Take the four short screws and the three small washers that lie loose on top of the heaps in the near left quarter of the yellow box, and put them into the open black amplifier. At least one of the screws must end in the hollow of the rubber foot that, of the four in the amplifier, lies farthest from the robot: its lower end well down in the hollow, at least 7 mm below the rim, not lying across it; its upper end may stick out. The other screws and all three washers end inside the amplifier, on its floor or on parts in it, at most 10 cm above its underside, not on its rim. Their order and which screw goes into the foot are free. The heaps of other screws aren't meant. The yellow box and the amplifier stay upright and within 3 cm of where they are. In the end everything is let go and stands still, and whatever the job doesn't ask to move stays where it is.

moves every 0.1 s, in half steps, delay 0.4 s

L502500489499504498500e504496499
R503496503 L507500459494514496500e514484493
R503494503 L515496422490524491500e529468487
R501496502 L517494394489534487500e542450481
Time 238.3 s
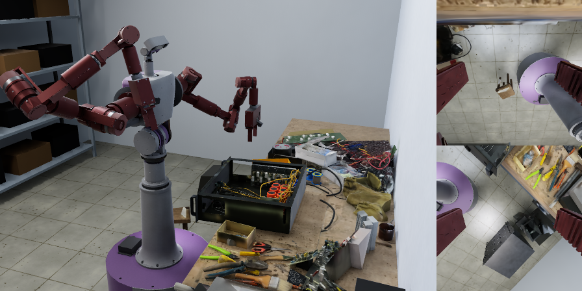C520 R443608591524597490535482408092e358578555 L545685784500600498467498406092e522667849

L516494373486540486500e547436477
L515496365486544484500e550424473
L513500370488544483500e546418473
L512502381488542483500e542414474
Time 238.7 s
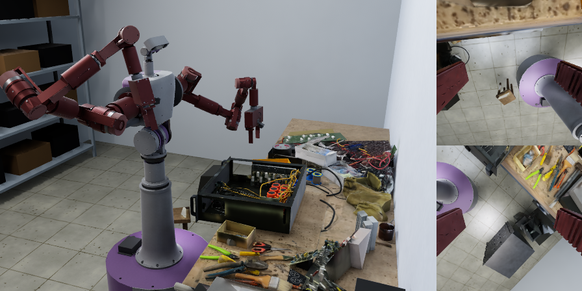C520 R443609591524597490535482408092e358578555 L547685775504600494458496409092e525664848

L511506396490540484500e534416477
L512512415493534486500e527422480
L513510436493526488500e518434485
L510508456495518491500e511452490
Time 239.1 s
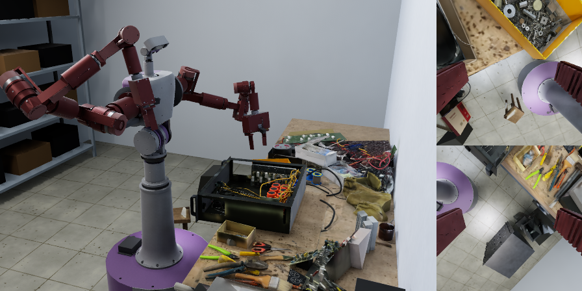C520 R443609591524597490535482408092e358578555 L550684743512597480427495431092e536646841

L506506476498512494500e506472494
L502504493e501490497
L497504499
L497504499
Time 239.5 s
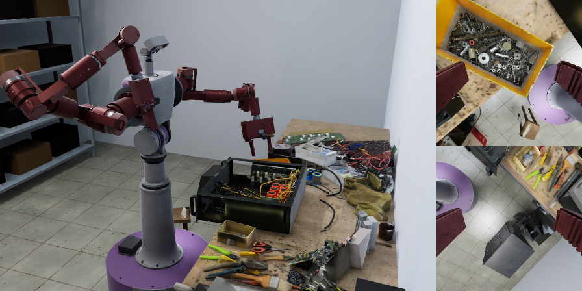C520 R443608591524597490535482408092e358578555 L553685727516595472414499449092e541631837

L497504499
L498504501
hold
hold
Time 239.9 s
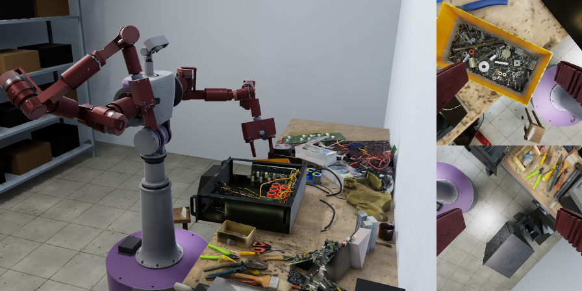C520 R443608591524597490535482408092e358578555 L554685724517594470412501453092e542627836

L497502499501500502460
L498504501501500502460
L500506500500500500460
L500504500500500500460
L500502500500500500470
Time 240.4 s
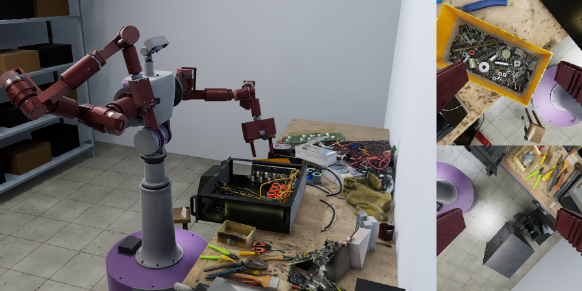C520 R443608591524597490535482408092e358578555 L554685724517594470412501453081e542627836

L500500500498498501485e498512501
Le498510501
hold
hold
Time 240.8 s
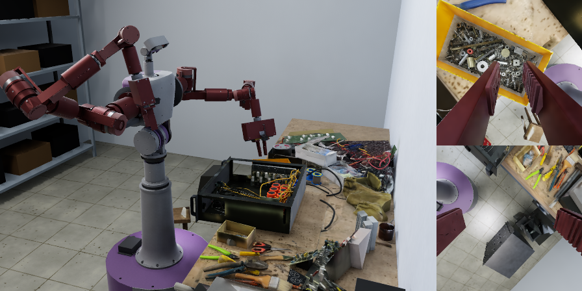C520 R443608591524597490535482408092e358578555 L554686724516594470411501454017e542627836

hold
hold
L499532498e498512501
L495590498e492536503
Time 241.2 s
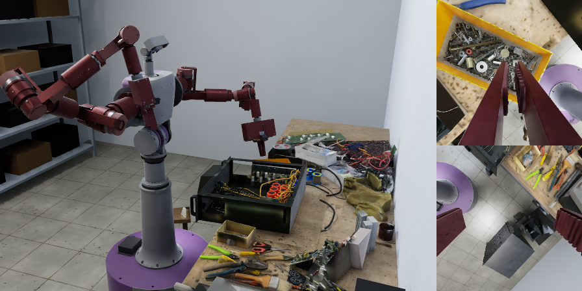C520 R443608591524597490535482408092e358578555 L553686723516594470412500453006e542629836

L488600502e491540505
L491550503e494520502
L498510501
hold
hold
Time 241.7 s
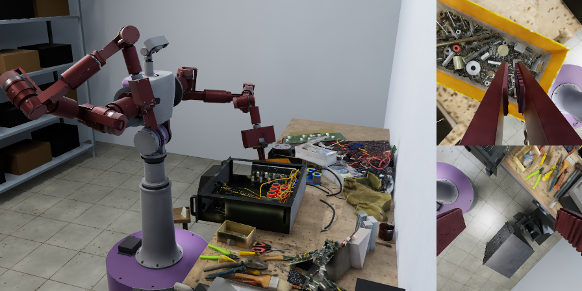C520 R443608591524597490535482408092e358578555 L553698723516594470412500453006e541632837

hold
L501502502
L501502502
L503504501502498499500
L503504503
L501504504
L500506500e494520502
L500506500e494522500
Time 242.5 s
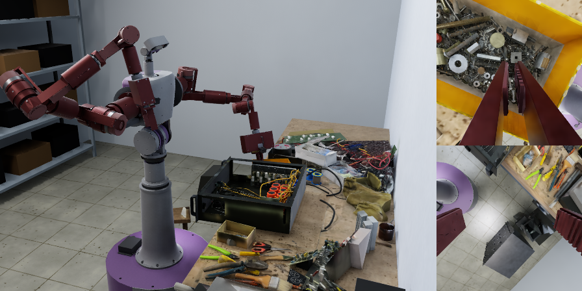C520 R443608591524597490535482408092e358578555 L552702724516594470412500453006e541635837

L498506501
L498506501
L500506500
L500506500
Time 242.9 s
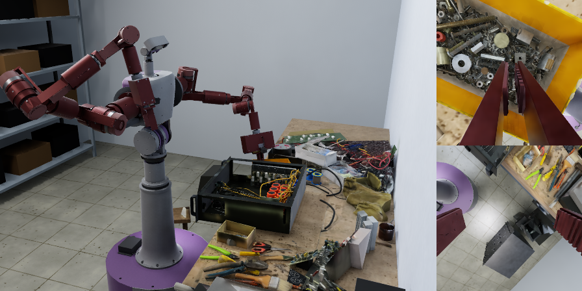C520 R443608591524597490535482408092e358578555 L553702724517594470412501452006e540636837

L500506500
L500506500e494518502
L500500500
L500500500
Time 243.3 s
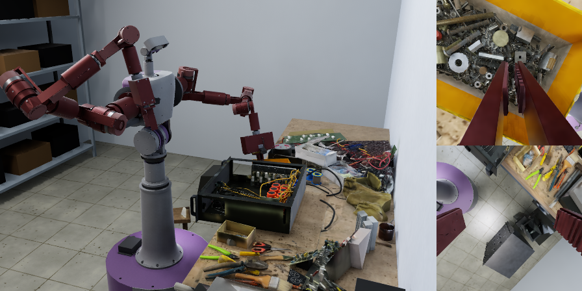C520 R443608591524597490535482408092e358578555 L553703724517594471412501452006e540638837

hold
hold
L499500503
L499500503
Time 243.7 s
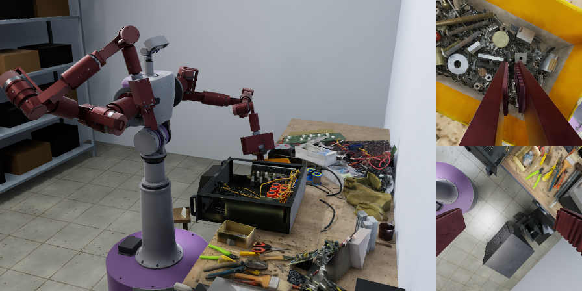C520 R443608591524597490535482408092e358578555 L553704724517594470412501452006e539640837

L499500504
L498500505
L498500505
L498498505
L496498506
L498500505e494516502
Le494516500
hold
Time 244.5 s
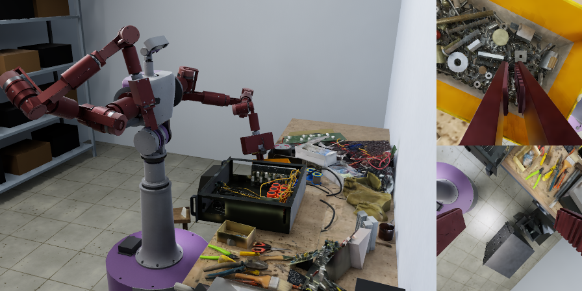C520 R443608591524597490535482408092e358578555 L553704724517594470412501452006e539640838

hold
hold
L500504500
L500508500
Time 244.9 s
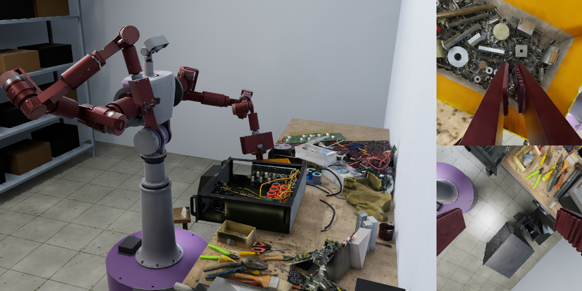C520 R443608591524597490535482408092e358578555 L552704725517594470412500452006e538642838

L498506501500500500495
L500502500500500500495
hold
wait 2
L498494501500500500506
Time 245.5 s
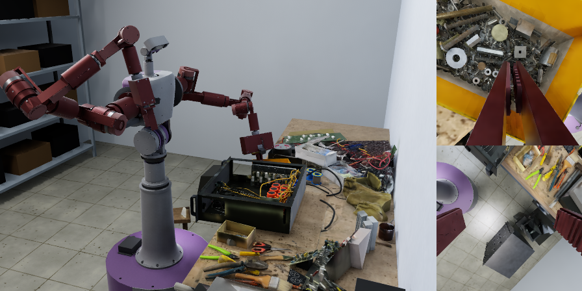C520 R443608591524597490535482408092e358578555 L552704725517594470412500452003e538642838

L499484498
L498466488
L496450476497500503500e509494478
L494436455495500504500e515490459
L489428440496502506500
L488428430495502504500
L488432426497500503500
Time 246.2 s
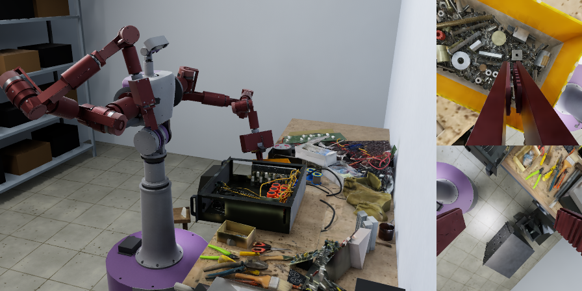C520 R443608591524597490535482408092e358578555 L552701724517594470412501452003e539641837

L487438422497502503500
L486438420495502504500
L486440420496500506500
L486442420497502503500
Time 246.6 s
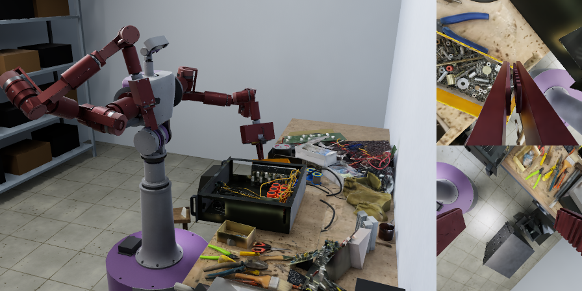C520 R443608591524597490535482408092e358578555 L550685711513594467412495453003e543635824

L486452433497502503500
L490460444495500504500
L495480470
L497496492
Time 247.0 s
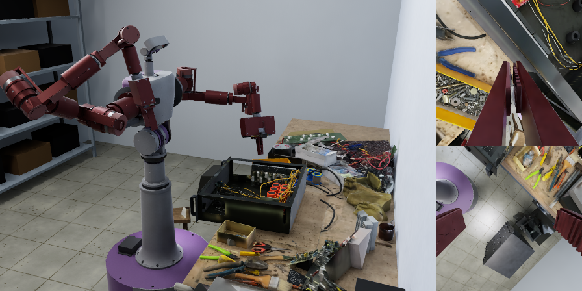C520 R443608591524597490535482408092e358578555 L548674696510593465412491453003e545629810

hold
hold
L493512488503502501500e498498488
L479544452505502502500e492492454
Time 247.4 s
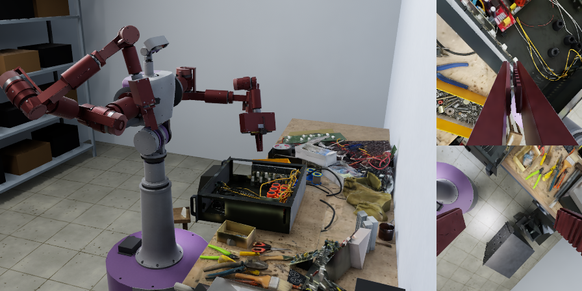C520 R443608591524597490535482408092e358578555 L546666684508592463412489454003e545623799

L461582414508502504500e482486415
L452610392511502502500e469482386
L452622385512502498500e455480370
L459616392509502490500e445480371
L473600408508500487500e440484386
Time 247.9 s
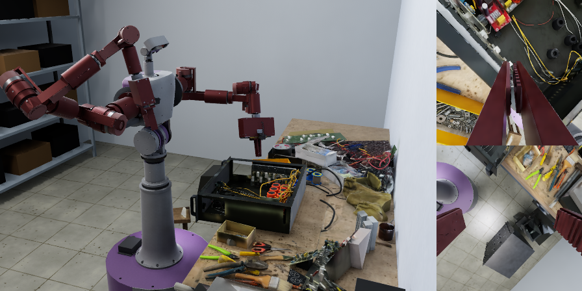C520 R443608591524597490535482408092e358578555 L543673677506593465412489454003e543622792

L485572429503500486500e447488411
L493540456501502491500e466494448
L496514484e486498479
hold
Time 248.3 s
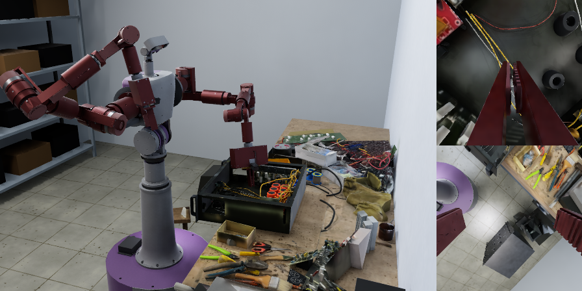C520 R443608591524597490535482408092e358578555 L534697654509596472411495454003e535619767

hold
hold
hold
L500504500
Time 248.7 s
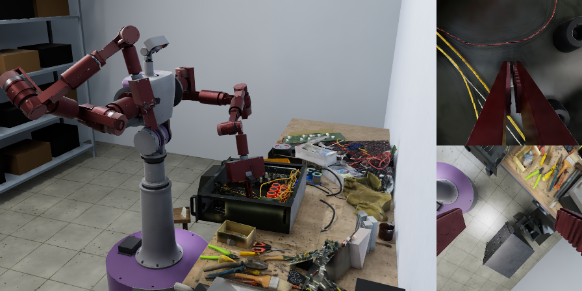C520 R443608591524597490535482408092e358578555 L533705646514595473411500454003e528617756

L500508500
L500506500500500500514
L500502500500500500506
hold
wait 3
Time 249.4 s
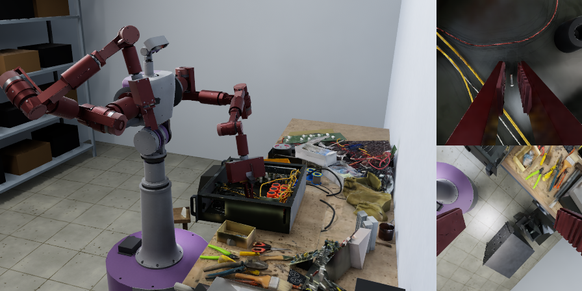C520 R443608591524597490535482408092e358578555 L533705646514595473411500454011e528617756

hold
L502488506
L504476511
L509454531504500501500
L517434547508500504500
L523426558508500505500
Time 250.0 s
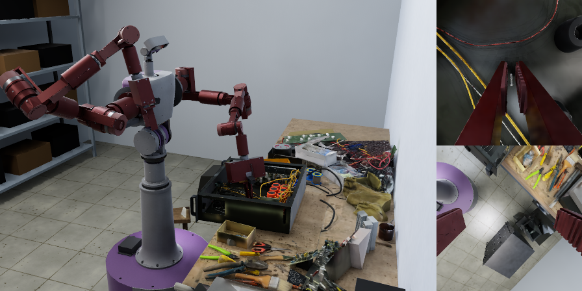C520 R443608591524597490535482408092e358578555 L533705646514595473411500454008e528616757

L526426567510500503500
L528428571510502503500
L528430571508502505500
L528432573508500505500
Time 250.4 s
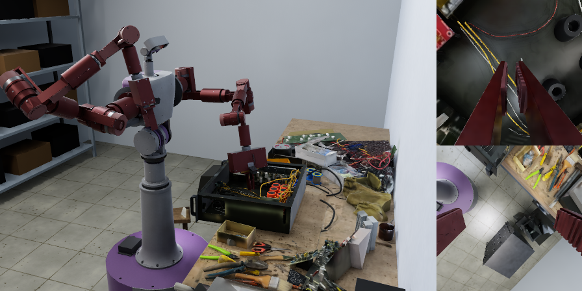C520 R443608591524597490535482408092e358578555 L535695654512596477411500455008e531611762

L529434575508500504500
L529434575510500503500
L527436575510500505500
L523446564508502505500
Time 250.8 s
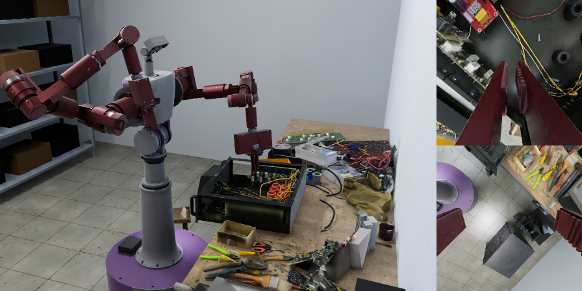C520 R443608591524597490535482408092e358578555 L540680670509598484410500456008e536603772

L522458554508502505500
L510478526
L502494506
hold
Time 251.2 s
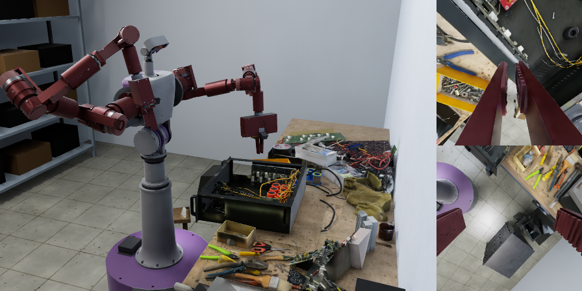C520 R443608591524597490535482408092e358578555 L546666686505599491410501457008e539596782

hold
hold
L507524519e507518514
L522588567504500501500e527570558
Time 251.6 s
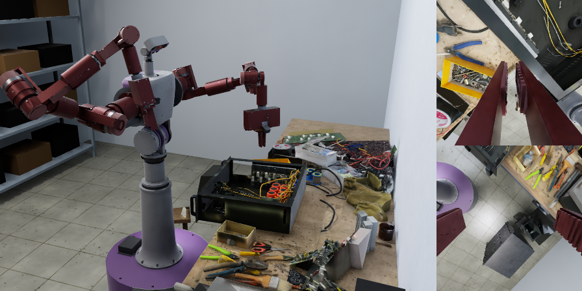C520 R443608591524597490535482408092e358578555 L548662691503600494410500457008e541596787

L527654622508502504500e537626602
L512682651508504505500e526652631
L492664643508502505500e505638626
L485608599506500504500e495590585
L492542541e496534537
L498508507
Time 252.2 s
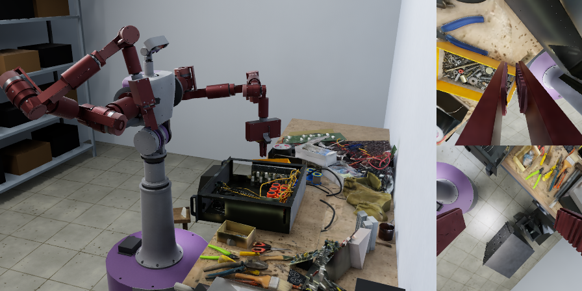C520 R443608591524597490535482408092e358578555 L552684709502600497409501459008e545610800

hold
hold
hold
L501502502500496500495
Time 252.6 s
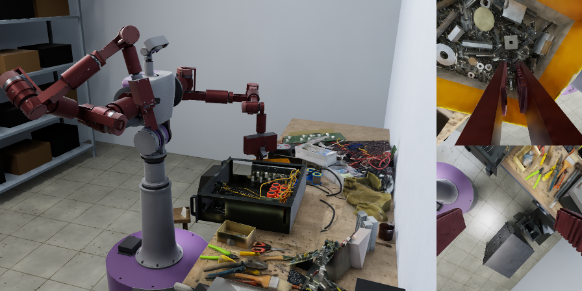C520 R443608591524597490535482408092e358578555 L550703726499600501409500460008e545628815

L501502504499492498495
L501504502500490500500
L501504502500490500500
L501504502
L500504500
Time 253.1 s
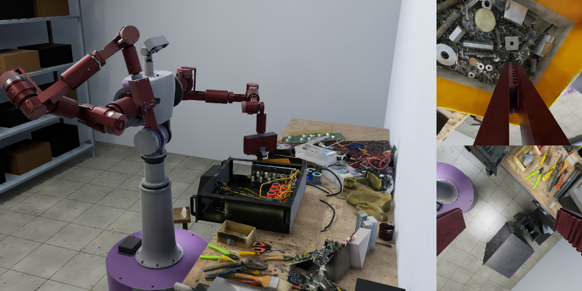C520 R443608591524597490535482408092e358578555 L550703726500600501409500458000e545628816

L501506502
L501506502
L500504500
L500504500
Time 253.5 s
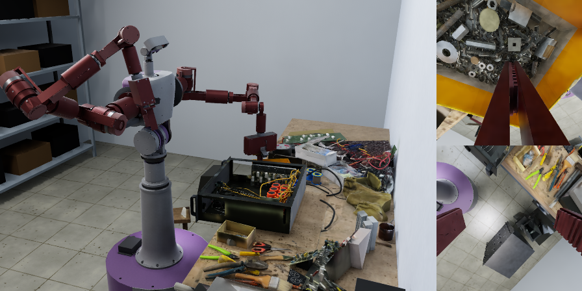C520 R443608591524597490535482408092e358578555 L550703726500600500411501454000e545628816

L500506500
L500506500
L500500500
L500500500
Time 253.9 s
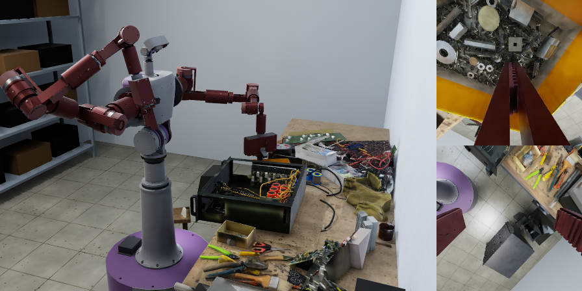C520 R443608591524597490535482408092e358578555 L550704726500600500411501454000e545628816

L500500500
L498498501
L499496503
hold
L500498500
L500496500
L500496500500500500509
L500500500500500500509
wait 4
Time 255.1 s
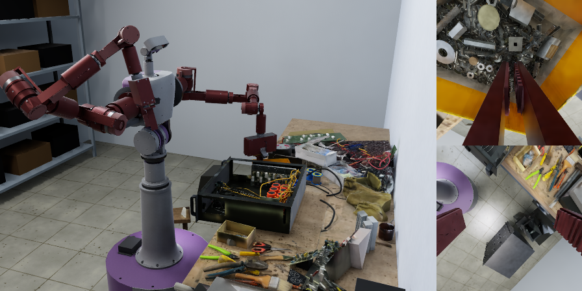C520 R443608591524597490535482408092e358578555 L550704726501600500411501454006e545629816

L499500503
L499500504
L499500504
L498500505
L498500505
L498500505
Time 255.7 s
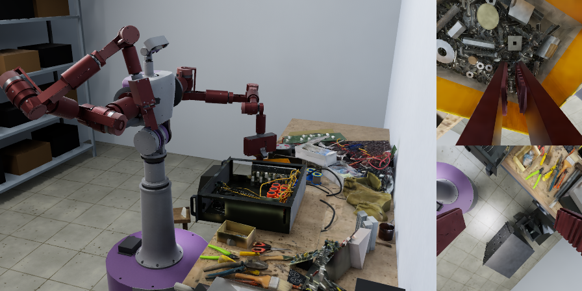C520 R443608591524597490535482408092e358578555 L550704726501600500411501454007e545628816

L497502503
L499502503
L499500504
L498500505
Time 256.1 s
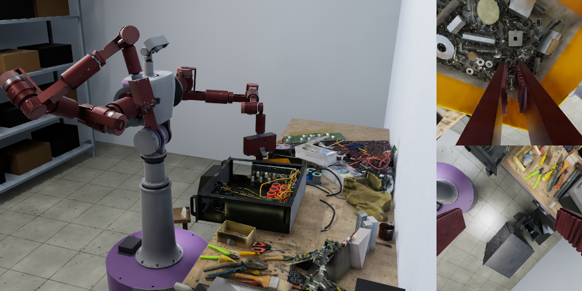C520 R443608591524597490535482408092e358578555 L550704727501600500411501454007e545628817

L498500505
hold
hold
hold
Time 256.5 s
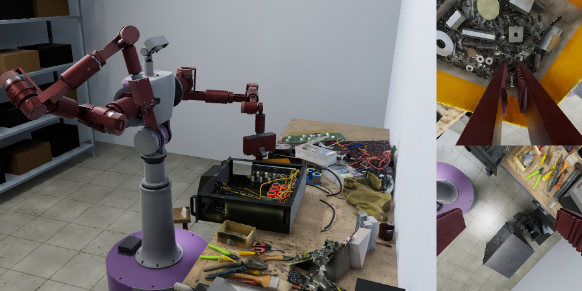C520 R443608591524597490535482408092e358578555 L549704728500600500411501454007e545628818

hold
hold
L498504501
L500508500
L500506500500500500495
L500502500500500500495
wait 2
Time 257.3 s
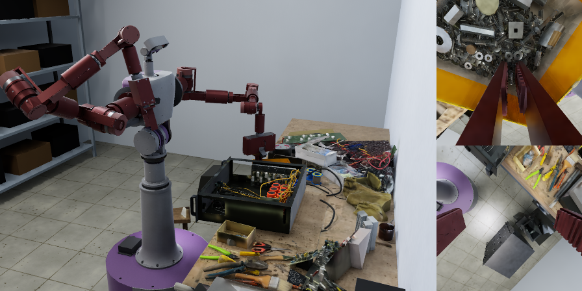C520 R443608591524597490535482408092e358578555 L549704728500600500411501454007e545629819

hold
L502492499500500500506
L503484497
L504466482491504499500
L501450468480508499500
L497436450478510499500
L496428436478510499500
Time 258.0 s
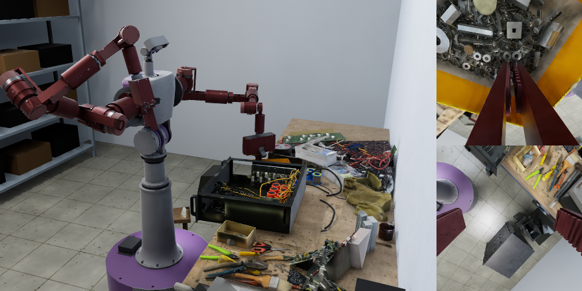C520 R443608591524597490535482408092e358578555 L549705728500600500411500454003e545629819

L492428426478510497500
L490432425478510499500
L487436422478510499500
L486438420478510499500
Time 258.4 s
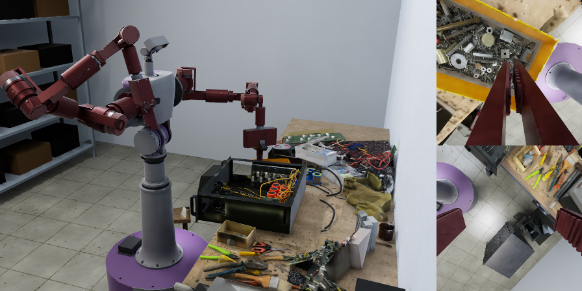C520 R443608591524597490535482408092e358578555 L549695722501599490410496457003e545627820

L485438418480510499500
L485440416480510497500
L485450429478510497500
L489460445478510499500
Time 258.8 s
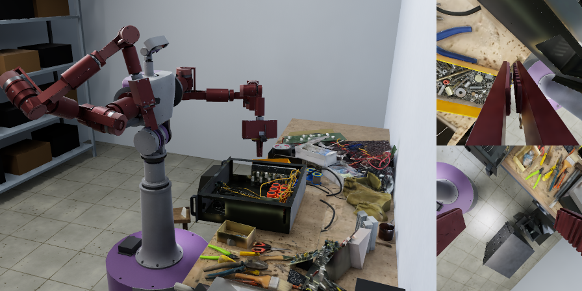C520 R443608591524597490535482408092e358578555 L547679703500596471406490467003e546623814

L494480472487506500500
L498496494
hold
hold
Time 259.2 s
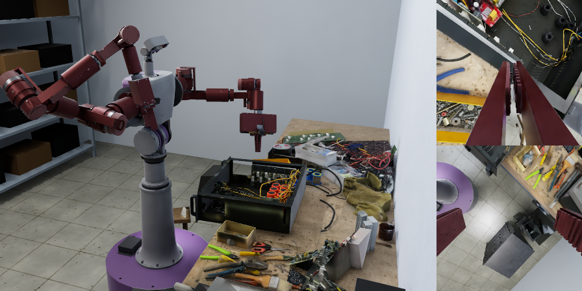C520 R443608591524597490535482408092e358578555 L544667687498590456404486476003e546621808

hold
L496510484e498500490
L487534447496504499500e497502467
L477562406491508499500e494506443
L465582381488510496500e489508421
L454594368485512495500e482510409
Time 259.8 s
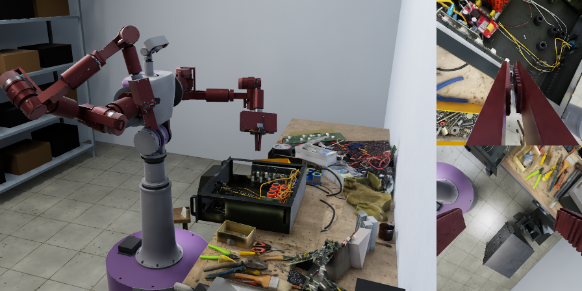C520 R443608591524597490535482408092e358578555 L543665684497588453404485478003e546622807

L450596373485514493500e477512408
L452586390486514490500e474512416
L457566416488512491500e476510432
L472538451494508496500e485506459
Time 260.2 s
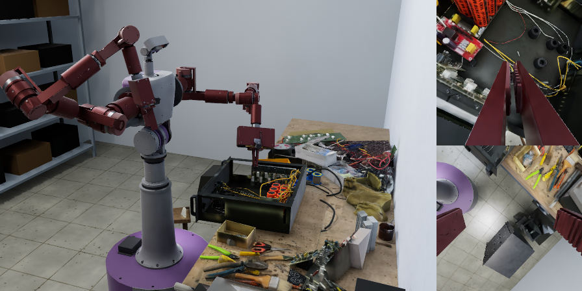C520 R443608591524597490535482408092e358578555 L538679663496584446402486485003e544623795

L489516483e494502483
L499502496
hold
hold
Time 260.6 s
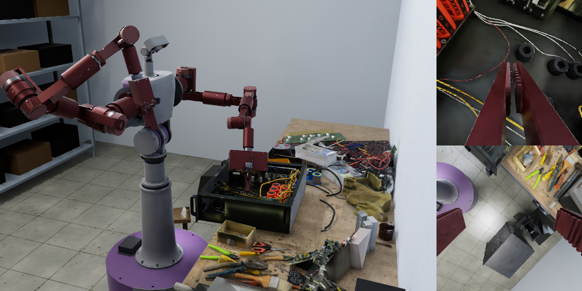C520 R443608591524597490535482408092e358578555 L529695642496579439401491495003e540625779

hold
L494504489
L488506479
L492504484
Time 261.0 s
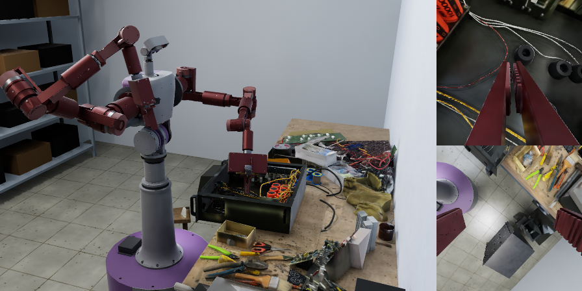C520 R443608591524597490535482408092e358578555 L529696641496579439400492496003e539625777

L492504484
L490506478
L487506477
L492504484
L493504486
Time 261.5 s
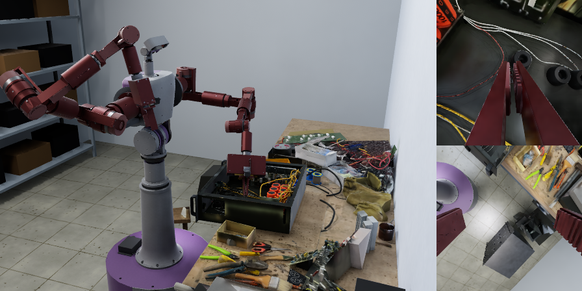C520 R443608591524597490535482408092e358578555 L527697637496579439400492496003e537626774

L492506484
L492506484
L493504486
L493504488
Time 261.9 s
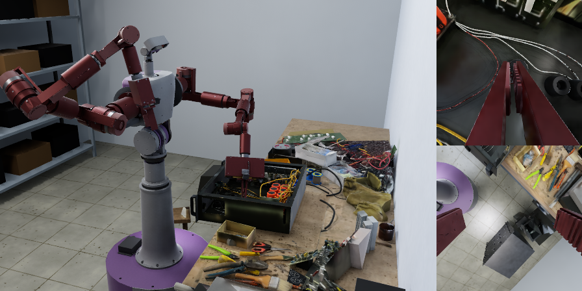C520 R443608591524597490535482408092e358578555 L525698633496579439400492496003e535626770

L493504488
L494504489
L497502491
L498504494
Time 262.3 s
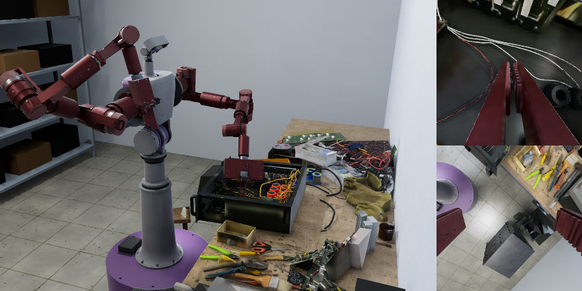C520 R443608591524597490535482408092e358578555 L524699630496579439400492496003e534627767

L497508497
L497508497
L499506498
L500506500
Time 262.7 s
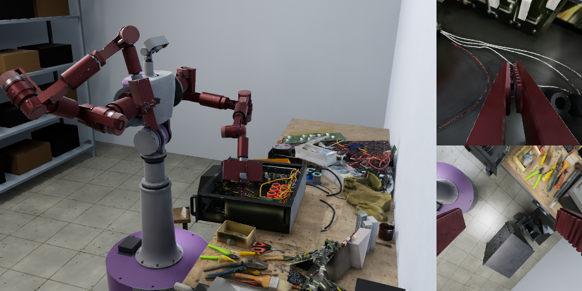C520 R443608591524597490535482408092e358578555 L523700628496579439400492496003e532627765

L500506500
hold
hold
hold
